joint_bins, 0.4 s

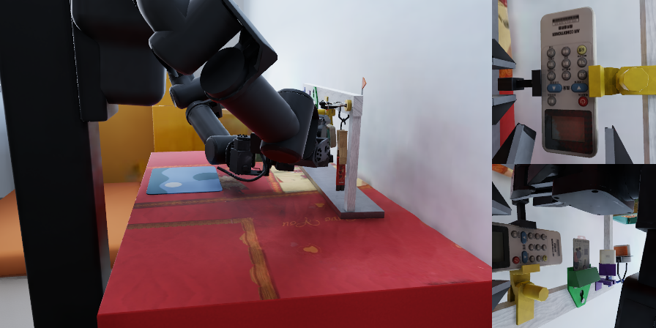R joints -29 -59 71 -96 45 -10 -34, 413 -116 158, 57 82 0, 0 0 100, 65. L joints -21 8 -79 -67 24 -23 64, 425 -69 86, 99 -6 -8, -7 -100 0, 27. Camera 73 -1070 334, 15 96 -24, 99 -15 0

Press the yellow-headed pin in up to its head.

128 128 128 128 128 128 128 161 129 128 128 127 127 128 128 64
